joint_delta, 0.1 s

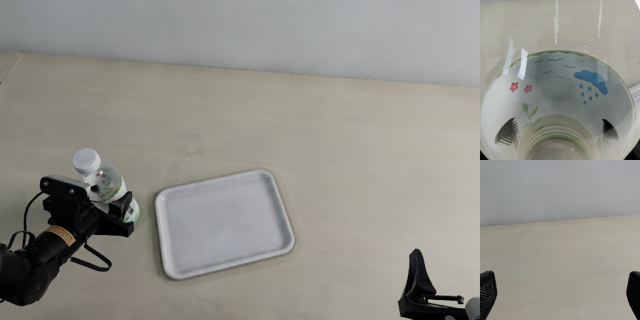R joints 2 1 -1 -10 17 14, 181 -307 203, 99 -2 -17, -3 -100 -7, 99. L joints -9 91 -3 1 -54 -2, 284 246 96, 87 -17 -46, -19 -98 0, 60. Camera -8 -33 702, 55 7 -83, 12 -99 0

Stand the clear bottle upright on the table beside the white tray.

R500500500500500500501 L498524500494479505460
